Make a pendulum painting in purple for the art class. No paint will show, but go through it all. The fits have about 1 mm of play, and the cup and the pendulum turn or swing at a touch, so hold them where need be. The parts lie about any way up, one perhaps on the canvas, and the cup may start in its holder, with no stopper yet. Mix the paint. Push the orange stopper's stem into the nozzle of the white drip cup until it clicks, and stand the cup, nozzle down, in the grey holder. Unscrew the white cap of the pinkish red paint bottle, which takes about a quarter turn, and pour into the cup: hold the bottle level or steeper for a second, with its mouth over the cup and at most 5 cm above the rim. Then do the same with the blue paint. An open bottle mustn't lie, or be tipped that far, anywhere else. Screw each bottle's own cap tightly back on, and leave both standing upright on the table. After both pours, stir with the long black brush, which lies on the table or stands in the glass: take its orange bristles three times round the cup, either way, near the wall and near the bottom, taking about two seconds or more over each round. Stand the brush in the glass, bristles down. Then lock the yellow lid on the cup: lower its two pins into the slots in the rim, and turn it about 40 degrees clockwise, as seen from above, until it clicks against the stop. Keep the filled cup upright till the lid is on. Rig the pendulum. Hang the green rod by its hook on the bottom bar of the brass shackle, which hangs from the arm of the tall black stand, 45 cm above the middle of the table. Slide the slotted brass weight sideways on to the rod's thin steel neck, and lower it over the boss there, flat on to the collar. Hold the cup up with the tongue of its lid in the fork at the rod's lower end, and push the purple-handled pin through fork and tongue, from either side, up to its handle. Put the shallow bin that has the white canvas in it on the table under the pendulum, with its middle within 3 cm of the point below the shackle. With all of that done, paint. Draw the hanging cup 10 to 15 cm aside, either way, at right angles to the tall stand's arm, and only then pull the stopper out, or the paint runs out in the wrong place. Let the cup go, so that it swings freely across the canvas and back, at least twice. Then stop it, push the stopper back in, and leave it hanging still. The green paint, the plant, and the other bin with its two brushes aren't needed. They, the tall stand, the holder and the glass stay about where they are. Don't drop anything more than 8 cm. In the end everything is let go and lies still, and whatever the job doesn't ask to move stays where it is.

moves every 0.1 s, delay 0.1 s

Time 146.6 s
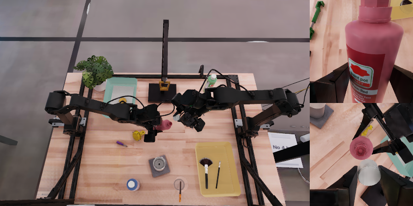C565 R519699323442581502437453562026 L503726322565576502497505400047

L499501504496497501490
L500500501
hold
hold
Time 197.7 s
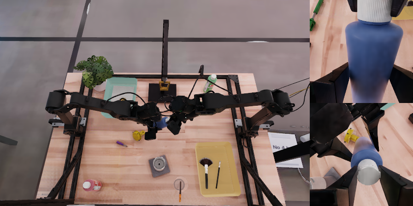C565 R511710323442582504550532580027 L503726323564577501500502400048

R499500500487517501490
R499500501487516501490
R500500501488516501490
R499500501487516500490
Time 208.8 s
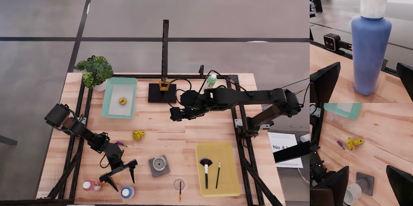C565 R518700324442581504578554531049 L460736253540529413410497457076

L497499504
L497500504
L498499504
L499497504
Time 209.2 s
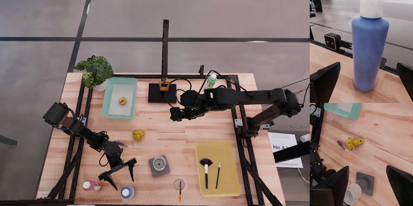C565 R518700324442581504578554531049 L460735255540529413410497457076

L498499504
L497499503
L498499504
L498499503
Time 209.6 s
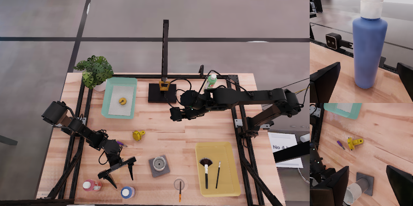C565 R518700324442581504578554531049 L459735256540529413410497457076

L498500504
L497499504
L497499503
L499499502
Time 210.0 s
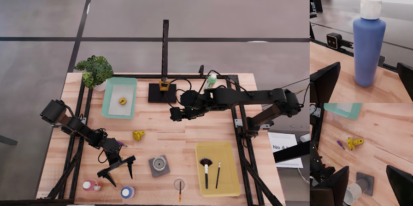C565 R518700323442581504578554531049 L458734258540529413410497457076

hold
hold
hold
hold
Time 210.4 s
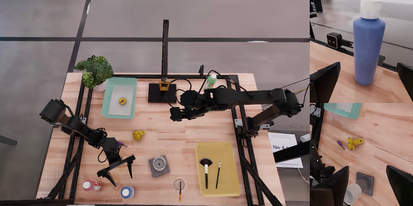C565 R518700323442581504578554531049 L458734258540529413410497457076

L504497503501499498500
L513491510503496496500
L524482519506493493500
L528476526509490491500
L526474529510490490500
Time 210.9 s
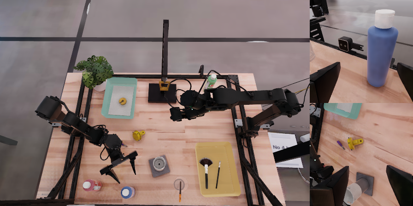C565 R518700323442581504578554531049 L466728264549531419413508450076

L521475527509491492500
L513484519506494495500
L505493508503498498500
L501498502
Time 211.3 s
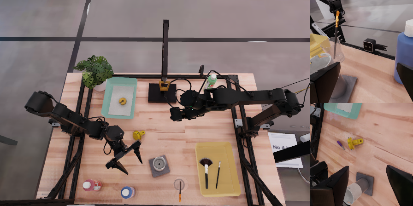C565 R518700323442581504578554531049 L472722272559533426419520444076

hold
hold
hold
L505499498
L518498494502498499500
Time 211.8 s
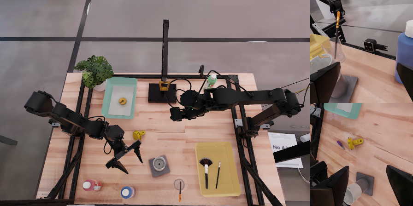C565 R518700323442581504578554531049 L473721272559534426419520445076

L535495487504496497500
L549494481506494495500
L556496476507493494500
L558498473508493494500
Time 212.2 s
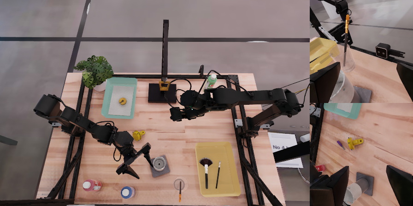C565 R518700323442581504578554531049 L490720264565535433424529441076

L555501472508493494500
L547503474507494495500
L536506479505495496500
L522504487503497498500
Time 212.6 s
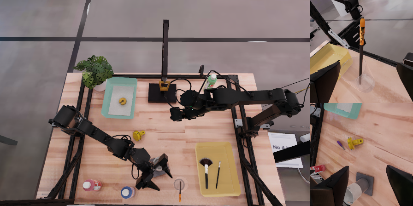C565 R518700323442581504578554531049 L509722253573536442432540439076

L508502494
hold
hold
hold
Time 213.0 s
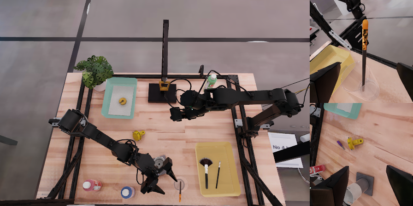C565 R518700323442581504578554531049 L511723252574537443432541439076

L500502501
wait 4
L505501497500500500460
L509503493500500500460
L511502491500500500467
L510502493500500500486
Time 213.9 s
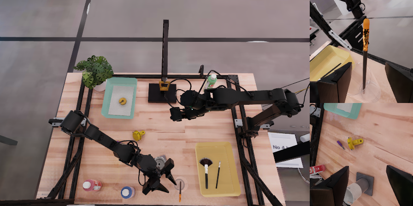C565 R518700323442581504578554530049 L514724250573537443432541439033

L509501494500500500495
L508501494
L508500495
L505499496
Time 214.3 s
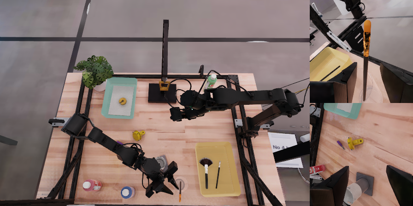C565 R518700323442581504578554530049 L517725248573537443432541440031

L505500497
L506500497
L506501497
L505500497
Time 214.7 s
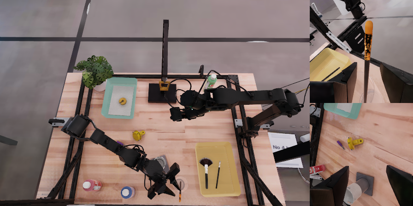C565 R518700323442581504578554530049 L519725246573537443432541440031

L504500496
L504500496
L503500497
L502500498
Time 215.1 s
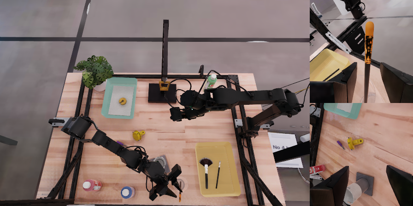C565 R518700323442581504578554530049 L520726245573537443432541440031

L503500499
L503500498
L504500498
L503500497
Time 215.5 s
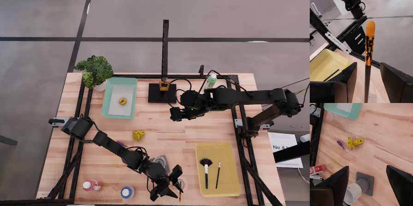C565 R518700323442581504578554530049 L521726244573537443432541440031

L503500497
L504500498
L504500497
L504500498
